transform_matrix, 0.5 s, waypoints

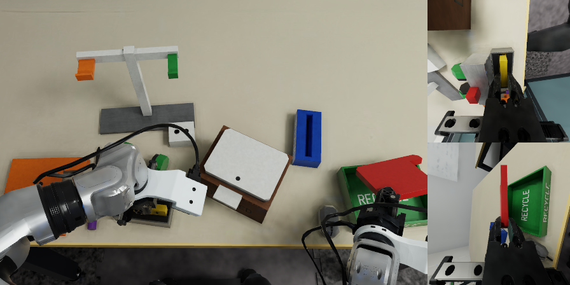R 272 -297 105, 76 -50 -42, -54 -11 -83, 12. L 277 107 50, -2 -3 -100, -99 14 2, 12. Camera 78 -9 677, 46 -1 -89, -1 -100 0
right matrix: -0.370 -0.539 0.757 0.272 -0.858 -0.113 -0.500 -0.297 0.355 -0.835 -0.421 0.105; gripper: 0.012
left matrix: -0.143 -0.990 -0.019 0.277 -0.989 0.143 -0.027 0.107 0.030 0.015 -0.999 0.050; gripper: 0.012

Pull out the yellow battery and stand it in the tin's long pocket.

right matrix: -0.369 -0.539 0.757 0.272 -0.859 -0.112 -0.499 -0.297 0.354 -0.835 -0.422 0.105; gripper: 0.000
left matrix: -0.145 -0.989 -0.017 0.278 -0.989 0.145 -0.028 0.106 0.031 0.013 -0.999 0.049; gripper: 0.000
